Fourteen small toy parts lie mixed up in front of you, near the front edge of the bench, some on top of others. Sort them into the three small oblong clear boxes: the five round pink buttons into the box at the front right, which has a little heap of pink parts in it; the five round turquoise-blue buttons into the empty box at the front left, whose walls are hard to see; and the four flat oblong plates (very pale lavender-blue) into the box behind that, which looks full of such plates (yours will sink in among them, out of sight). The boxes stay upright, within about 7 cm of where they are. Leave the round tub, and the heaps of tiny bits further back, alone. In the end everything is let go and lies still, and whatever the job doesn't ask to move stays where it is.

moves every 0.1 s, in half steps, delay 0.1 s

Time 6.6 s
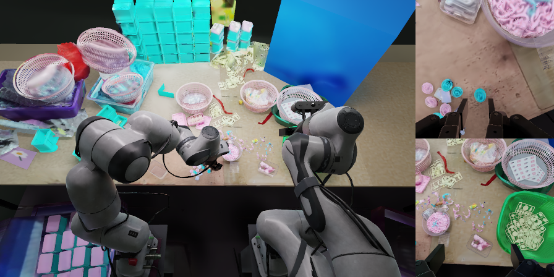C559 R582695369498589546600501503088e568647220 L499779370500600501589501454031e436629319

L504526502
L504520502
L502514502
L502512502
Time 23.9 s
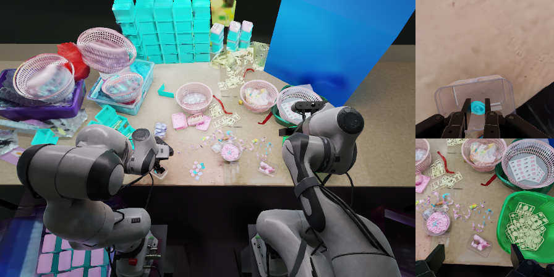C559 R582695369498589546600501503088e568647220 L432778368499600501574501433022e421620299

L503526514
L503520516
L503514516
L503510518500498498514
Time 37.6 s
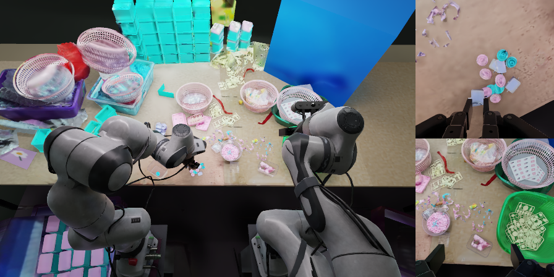C559 R582695369498589546600501503088e568647220 L471776372501600501585499447018e426623308

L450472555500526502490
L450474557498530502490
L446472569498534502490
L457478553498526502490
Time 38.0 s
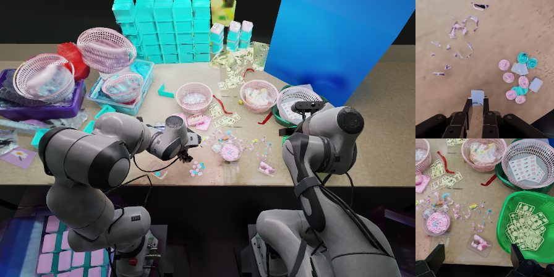C559 R582695369498589546600501503088e568647220 L464773381501600502577501436018e423623309

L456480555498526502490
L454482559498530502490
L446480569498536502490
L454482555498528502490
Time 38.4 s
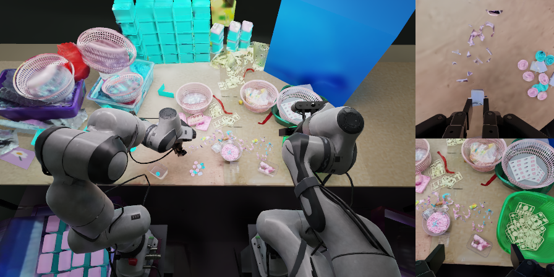C559 R582695369498589546600501503088e568647220 L458771390501600502569501427018e421624312

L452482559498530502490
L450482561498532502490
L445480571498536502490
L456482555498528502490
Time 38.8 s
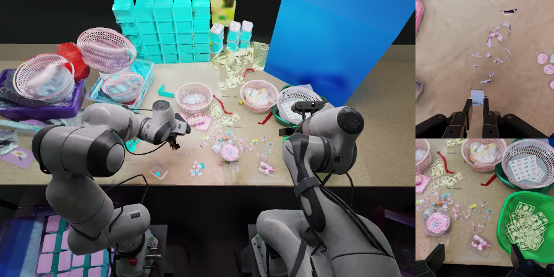C559 R582695369498589546600501503088e568647220 L451769399501600502558501419018e418625315

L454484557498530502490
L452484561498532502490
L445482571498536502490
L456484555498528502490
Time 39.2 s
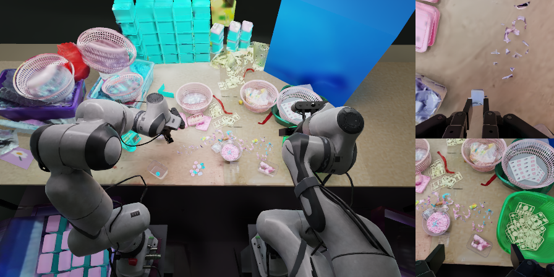C559 R582695369498589546600501503088e568647220 L445768406501600502549501413018e414627318

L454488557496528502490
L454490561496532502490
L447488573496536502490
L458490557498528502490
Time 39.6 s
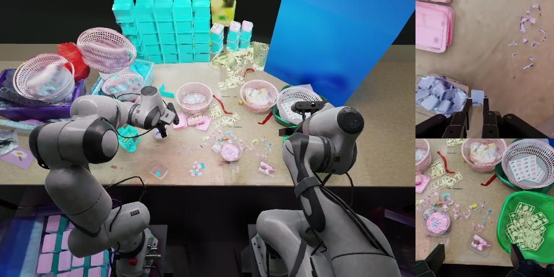C559 R582695369498589546600501503088e568647220 L437767416501600502535501406018e410630323

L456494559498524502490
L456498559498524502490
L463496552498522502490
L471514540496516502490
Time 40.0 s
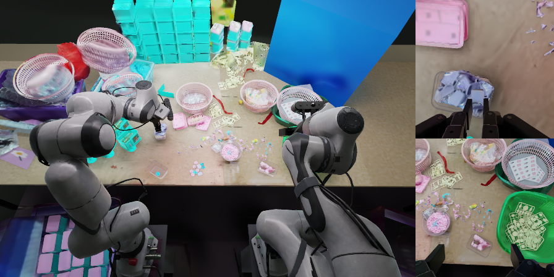C559 R582695369498589546600501503088e568647220 L430767425501600502526502403018e406634329

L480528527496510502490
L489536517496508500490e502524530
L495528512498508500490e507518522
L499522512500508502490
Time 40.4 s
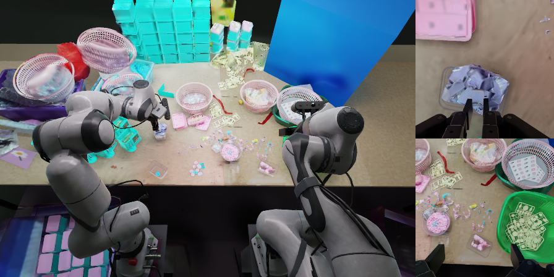C559 R582695369498589546600501503088e568647220 L426773429501600500523500403018e403638333

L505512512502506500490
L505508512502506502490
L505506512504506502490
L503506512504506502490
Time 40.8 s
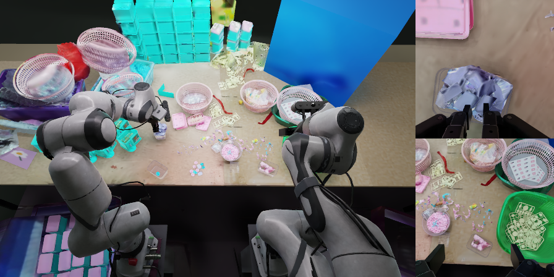C559 R582695369498589546600501503088e568647220 L426777429501600499523499403018e403640336

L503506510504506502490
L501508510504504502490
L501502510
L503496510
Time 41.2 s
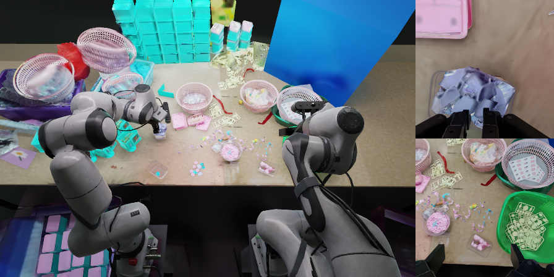C559 R582695369498589546600501503088e568647220 L426780429501600499522499402018e403641338

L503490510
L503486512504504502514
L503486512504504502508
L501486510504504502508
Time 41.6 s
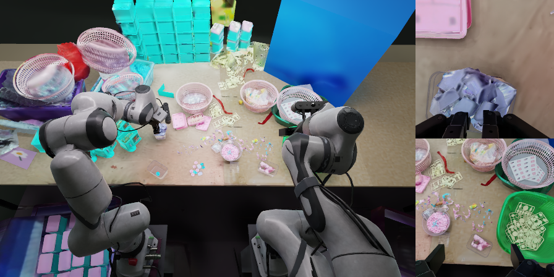C559 R582695369498589546600501503088e568647220 L426781429501600499521499402022e403642338

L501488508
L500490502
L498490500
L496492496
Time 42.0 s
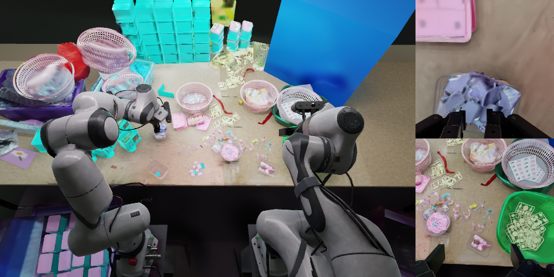C559 R582695369498589546600501503088e568647220 L427780431501600501521501402025e404642338

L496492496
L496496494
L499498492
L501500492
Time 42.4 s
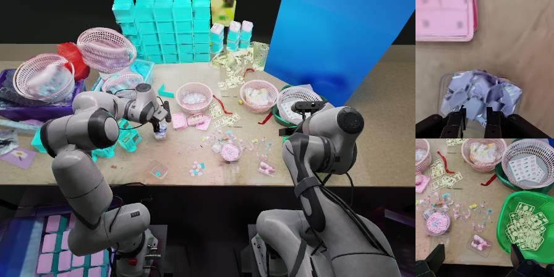C559 R582695369498589546600501503088e568647220 L426779431500600501520501402025e404642338

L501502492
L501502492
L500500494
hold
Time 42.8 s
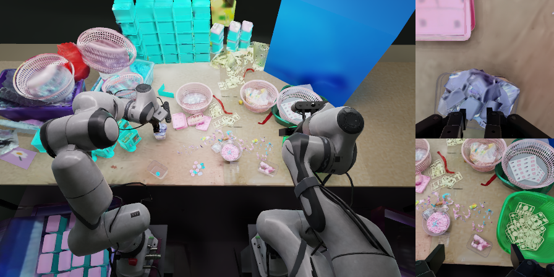C559 R582695369498589546600501503088e568647220 L426779430500600501519501402025e404641338

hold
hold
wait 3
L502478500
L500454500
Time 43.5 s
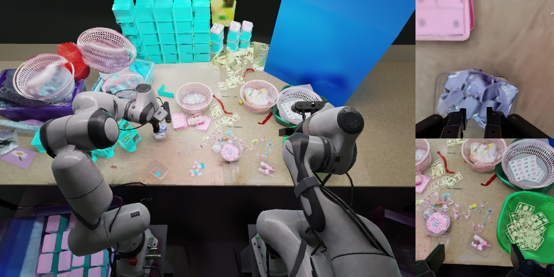C559 R582695369498589546600501503088e568647220 L426779430500600501520501402025e405641337

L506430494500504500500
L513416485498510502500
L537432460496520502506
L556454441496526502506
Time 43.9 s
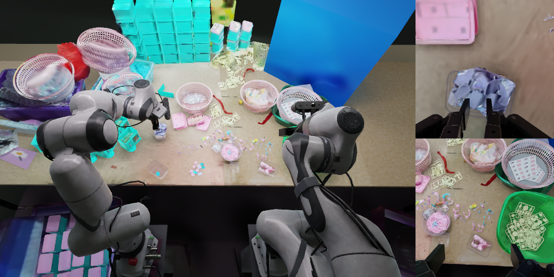C559 R582695369498589546600501503088e568647220 L427771431501600502517502402026e406637333

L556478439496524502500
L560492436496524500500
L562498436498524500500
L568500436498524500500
